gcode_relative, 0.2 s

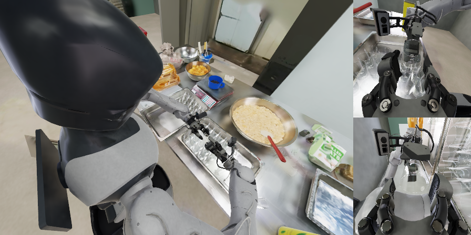R 420 -124 180, 2 100 -2, 0 -2 -100, 72. L 422 -89 178, -1 -100 0, -98 1 20, 44. Camera 81 -256 843, 34 48 -81, 81 -58 0

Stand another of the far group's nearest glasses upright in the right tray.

T1 G91 G1 X0.2 Y2.4 Z-0.3 A-0.1 B0.0 C-0.2 S71.8
T2 G91 G1 X0.0 Y0.0 Z0.0 A0.0 B0.0 C0.0 S29.3
